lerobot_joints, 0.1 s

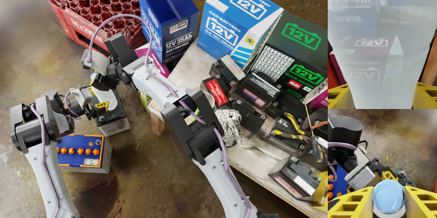R joints 32 149 117 -17 -32 -29, 486 195 104, 20 74 -64, 96 -28 -3, 30. L joints 19 170 86 49 78 33, 482 204 -44, 48 -87 -11, -88 -48 2, 55. Camera 69 0 892, 35 -2 -94, -6 -100 0
{"right_j1.pos": 32.0, "right_j2.pos": 148.6, "right_j3.pos": 117.0, "right_j4.pos": -17.1, "right_j5.pos": -31.6, "right_j6.pos": -28.8, "right_grip.pos": 32, "left_j1.pos": 18.7, "left_j2.pos": 169.5, "left_j3.pos": 85.8, "left_j4.pos": 49.3, "left_j5.pos": 78.4, "left_j6.pos": 32.8, "left_grip.pos": 58}

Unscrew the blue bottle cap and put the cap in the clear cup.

{"right_j1.pos": 30.9, "right_j2.pos": 152.5, "right_j3.pos": 126.7, "right_j4.pos": -28.5, "right_j5.pos": -38.0, "right_j6.pos": -39.2, "right_grip.pos": 21, "left_j1.pos": 18.5, "left_j2.pos": 169.4, "left_j3.pos": 85.7, "left_j4.pos": 48.4, "left_j5.pos": 79.4, "left_j6.pos": 33.7, "left_grip.pos": 50}
